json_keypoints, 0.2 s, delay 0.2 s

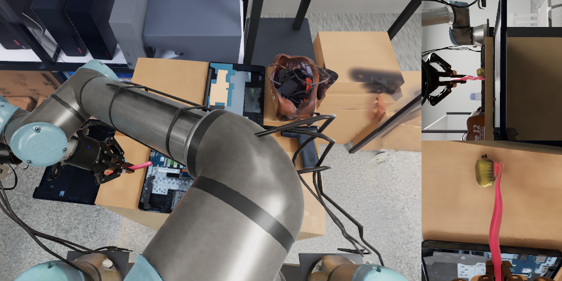R 292 237 71, -3 -57 -82, 100 -2 -3, 9. L 362 521 -26, -9 -100 0, -1 0 -100, 7. Camera 68 1 762, 41 1 -91, 1 -100 -1
{"right": {"points": [295.6, 305.1, 169.3, 276.9, 236.9, 71.3, 306.3, 236.4, 70.4]}, "left": {"points": [372.6, 640.9, -25.9, 361.5, 521.4, -39.7, 361.6, 521.4, -12.5]}}

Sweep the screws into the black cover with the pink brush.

{"right": {"points": [299.9, 336.5, 181.0, 284.7, 269.1, 82.4, 304.6, 268.3, 81.9]}, "left": {"points": [372.7, 641.0, -25.8, 361.5, 521.6, -36.0, 361.6, 521.5, -15.9]}}
